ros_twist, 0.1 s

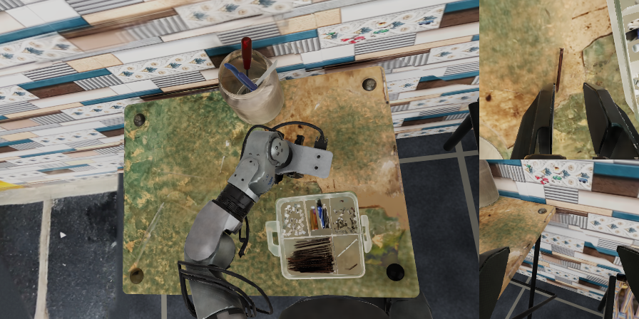R 243 -274 192, 87 39 -28, 40 -92 -5, 82. L 335 71 60, -2 -27 -96, -96 28 -5, 22. Camera 147 -5 870, 25 24 -94, -2 -97 -25

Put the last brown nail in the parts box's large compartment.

right_twist: {linear: {x: 0.000, y: 0.000, z: 0.000}, angular: {x: 0.00, y: 0.00, z: 0.00}}
right_gripper: {position: 0.082}
left_twist: {linear: {x: 0.011, y: 0.002, z: -0.020}, angular: {x: 0.06, y: -0.05, z: -0.05}}
left_gripper: {position: 0.023}
